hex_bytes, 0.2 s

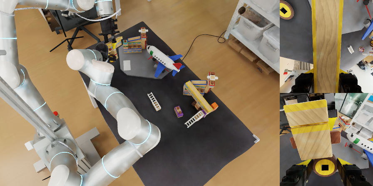R -175 1080 872, 34 71 61, 94 -24 -25, 51. L -177 1045 933, 14 72 -69, 92 -34 -18, 31. Camera 1260, 0 87 50, 100 0 0

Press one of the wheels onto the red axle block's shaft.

7FE800804806806800DD07F97FF807800800800FFF
